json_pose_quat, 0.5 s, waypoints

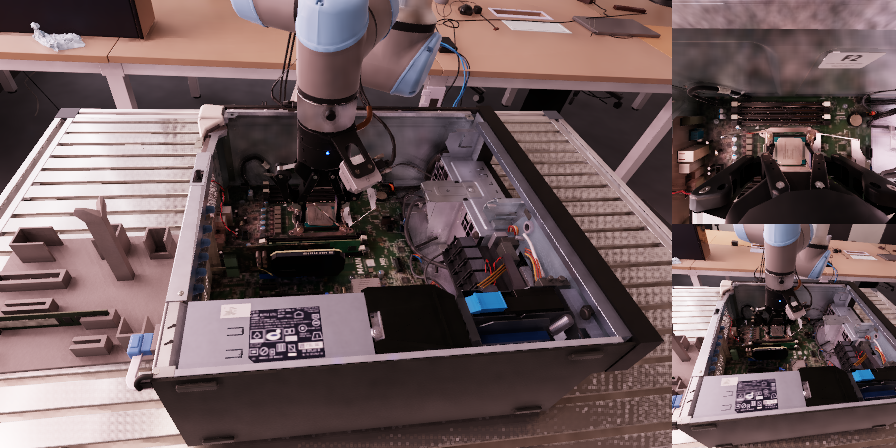R 319 -33 38, 0 0 -100, 0 100 0, 52. Camera 770 -91 483, -69 13 -72, 11 99 7
{"arm": {"position": [0.319, -0.033, 0.038], "rotation": [0.000, 0.002, 1.000, 0.000], "gripper": 0.052}}

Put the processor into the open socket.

{"arm": {"position": [0.320, -0.033, 0.039], "rotation": [0.001, 0.004, 1.000, 0.000], "gripper": 0.067}}
